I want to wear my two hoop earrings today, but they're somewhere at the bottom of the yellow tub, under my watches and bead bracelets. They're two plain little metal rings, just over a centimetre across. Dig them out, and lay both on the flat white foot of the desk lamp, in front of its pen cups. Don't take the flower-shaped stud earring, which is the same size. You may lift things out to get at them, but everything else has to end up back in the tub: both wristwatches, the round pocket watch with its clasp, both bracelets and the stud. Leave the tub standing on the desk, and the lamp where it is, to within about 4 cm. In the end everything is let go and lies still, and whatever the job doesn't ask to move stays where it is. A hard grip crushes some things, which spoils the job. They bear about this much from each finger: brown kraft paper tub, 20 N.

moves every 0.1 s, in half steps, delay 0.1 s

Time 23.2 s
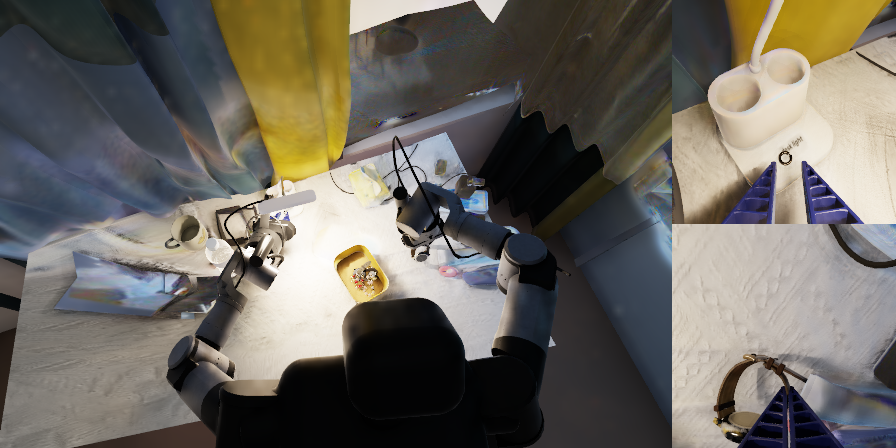C569 R568818354519598508590479538004e596725312 L461820379517558580599491485022e429759264

L554490460
L557488457
L553490462500502497500
L553488459491514496500
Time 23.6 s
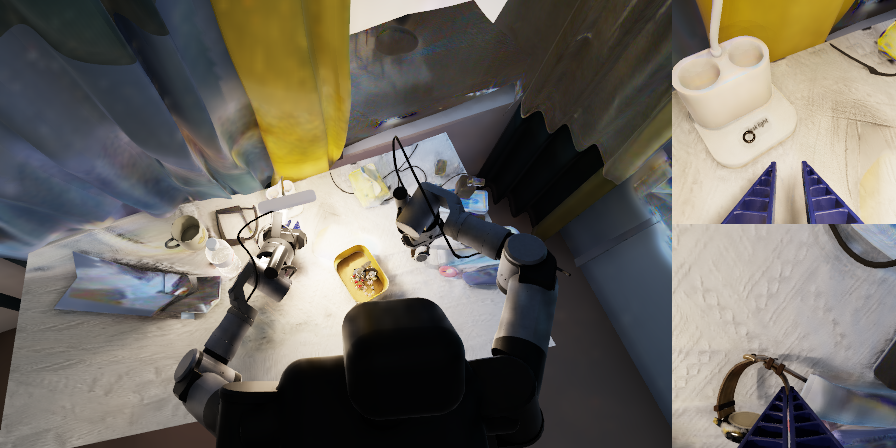C569 R568818354519598508590479538004e596725312 L470818372517558580599491485022e431763259

L553488455482524497500
L535488473488520499500
L540488473488520499500
L549490457482524497500
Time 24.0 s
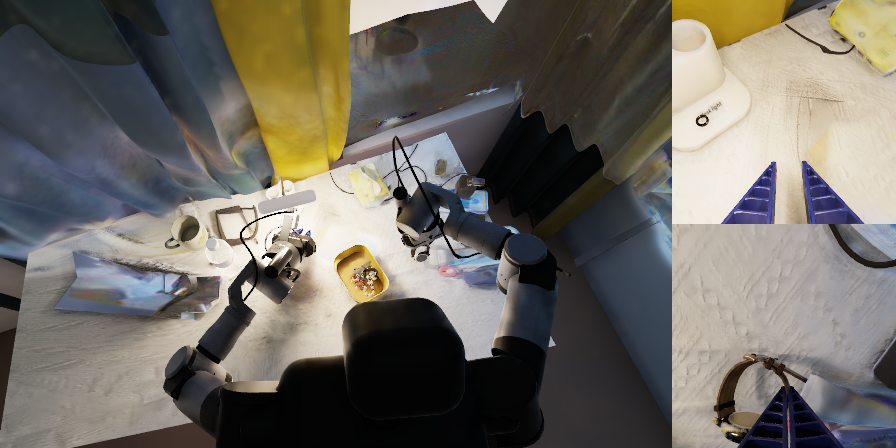C569 R568818354519598508590479538004e596725312 L479816364529565570596487474022e426759260

L539488471488520499500
L534490471488520499500
L547490457482524497500
L536490472488518499500
